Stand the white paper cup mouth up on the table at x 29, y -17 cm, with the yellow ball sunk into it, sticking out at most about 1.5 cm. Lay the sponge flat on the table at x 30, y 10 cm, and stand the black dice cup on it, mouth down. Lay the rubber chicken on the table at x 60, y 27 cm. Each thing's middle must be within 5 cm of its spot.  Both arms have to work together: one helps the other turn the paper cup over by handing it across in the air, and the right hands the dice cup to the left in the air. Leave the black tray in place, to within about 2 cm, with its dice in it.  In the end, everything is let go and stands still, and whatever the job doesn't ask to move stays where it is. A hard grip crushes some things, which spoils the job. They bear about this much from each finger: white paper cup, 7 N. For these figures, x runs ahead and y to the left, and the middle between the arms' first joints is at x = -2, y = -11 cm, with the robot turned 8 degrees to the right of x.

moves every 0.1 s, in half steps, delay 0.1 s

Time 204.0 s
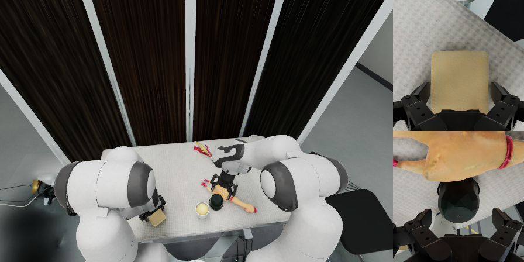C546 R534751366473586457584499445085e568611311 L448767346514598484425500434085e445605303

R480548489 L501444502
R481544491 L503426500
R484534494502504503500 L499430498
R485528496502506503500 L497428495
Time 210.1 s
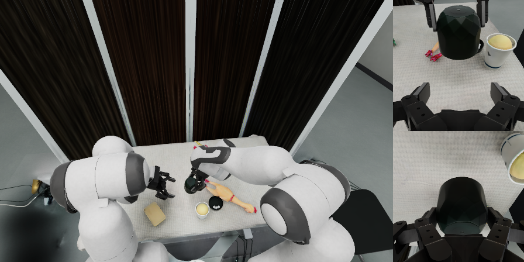C546 R495732374451587491519501402068e560605295 L474743373583556502503500400085e440608308

R465512527498514501490 L508482529504488488500
R465512527498514501490 L507482527504488488500
R467512526500514500490 L507482527504488488500
R470512524499512498490 L506484525503490490500
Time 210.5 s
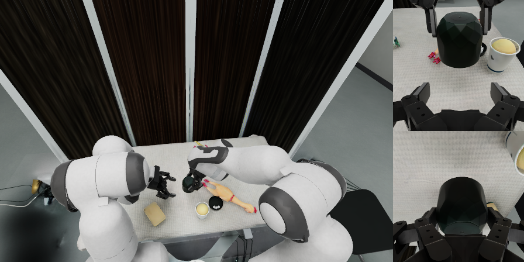C546 R492732375450587493515501401068e560605296 L475743374584554505506499400085e440608309

R476512522499510498490 L503484525504492492500
R479512519497508500490 L503484525504492492500
R484512519497506500490 L505484524504492492500
R485512520 L503484522504494492500
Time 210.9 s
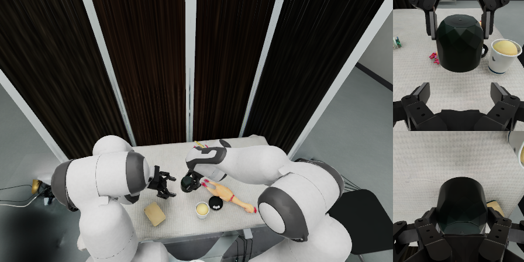C546 R490732376450587494513501401068e559605297 L475743374585553505507498400085e440608309

R487512519 L502484520505494494500
R488510518 L501486519505496494500
R492510513 L501490512505498497500
R497506507 L503496505
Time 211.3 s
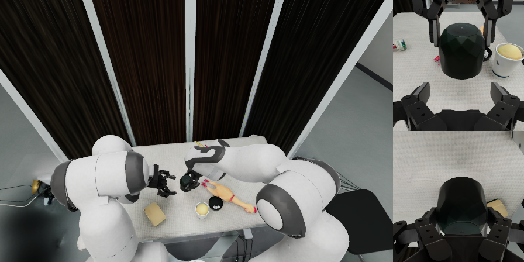C546 R488733378450586495510500401068e559606299 L475741377586551508510498401085e439608309

R502502503
R507498500 L503502498
R506496498
R506494498
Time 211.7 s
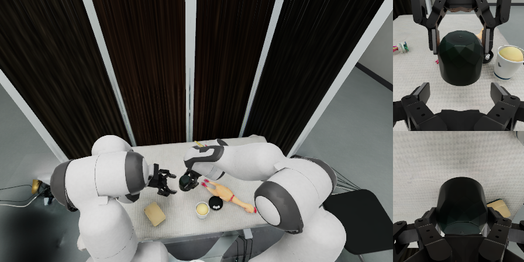C546 R488734379450586494510499401068e558607301 L476740377586550508510499401085e439608309

R505494497
R504494495
R502494496
R502494496
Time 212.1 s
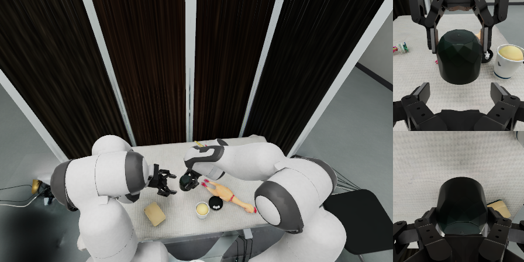C546 R488734379450587494510499401068e558607301 L476741377586550508510500400085e439608310

R502494496
R504494495
R504496495
R504498495
R503500493
R504502492
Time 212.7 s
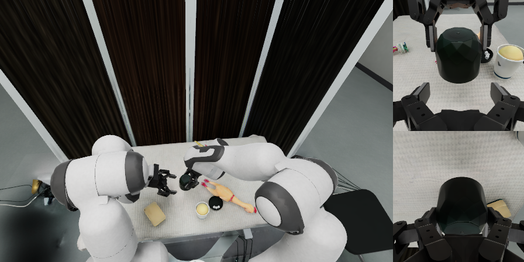C546 R488733379450587495510500401068e558607300 L476741377586550508510500400085e439608310

R504502492
R503502493
R502500496
hold
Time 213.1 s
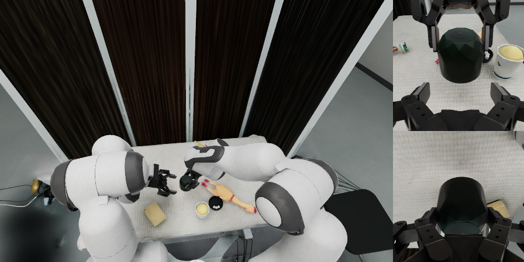C546 R488733378451587494510500401068e558607300 L476741377586550508510500400085e439608310

hold
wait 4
L517498500
L537498501
L537498501
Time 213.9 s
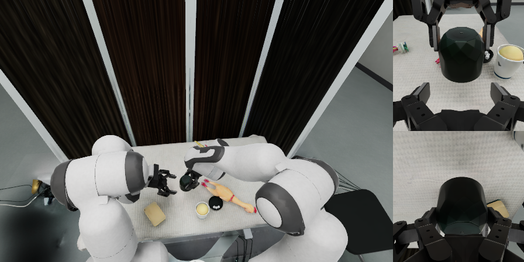C546 R488733378451587494511500401068e559607300 L476741377586550509511500401085e439608310

L546500499
L546498499
L536498499
L534498500
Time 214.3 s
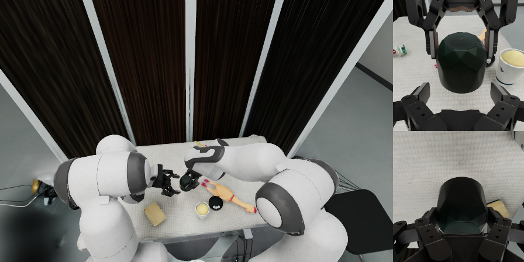C546 R488733378451587494511500401068e559607300 L482741378587549509511500401085e441608310

L532498500
L530496501
L529496499
L529498499
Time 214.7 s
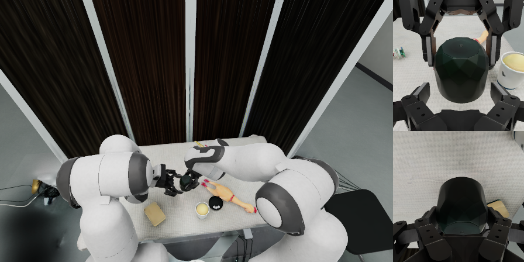C546 R488733378451587494511500401068e559607300 L485741378587549509511500401085e442608310

L529498499
L527498500
L524496500
L520496501
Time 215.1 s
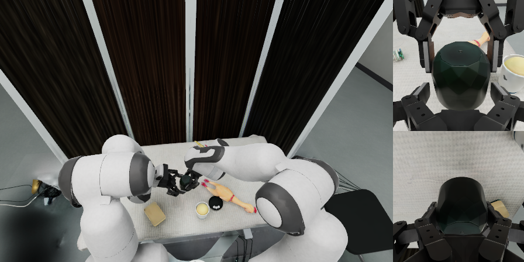C546 R488733378451587494511500401068e559607300 L488741378586549509510500401085e443608310

L514496500
L512496499
L510496500
L510496500
L510496500
L510496500
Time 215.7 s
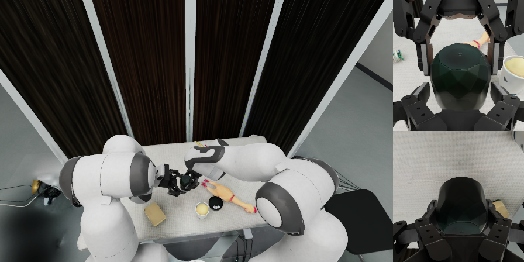C546 R489733378451587494510499401068e559607300 L489741378586550509510500401085e443608310

L507496500
L503496500
L500496503
L498494501
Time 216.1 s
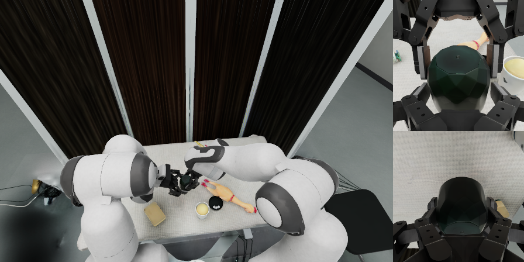C546 R489733378451587494510499401068e559607300 L490741378586550508509500400085e444608310

L498494501
L498494501
L498496501
hold
hold
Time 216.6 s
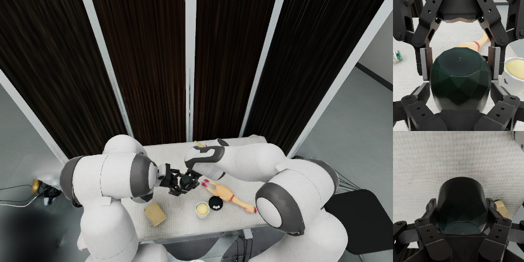C546 R489733378451587494510499401068e559607300 L490740378586550509510500401085e444608310

hold
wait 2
L499502498500500500460
L499502498500500500460
L499502498500500500460
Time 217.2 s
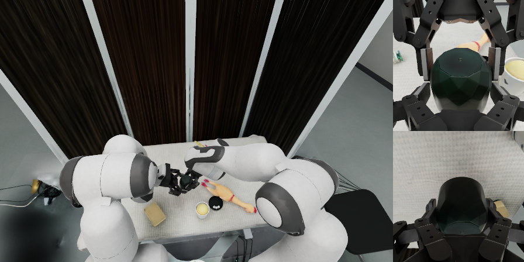C546 R489733378451587494510500401068e559607300 L490740378586550509510500401078e444608309

L499502498500500500464
L499502498500500500465
L499502498500500500465
R497500500501500502518
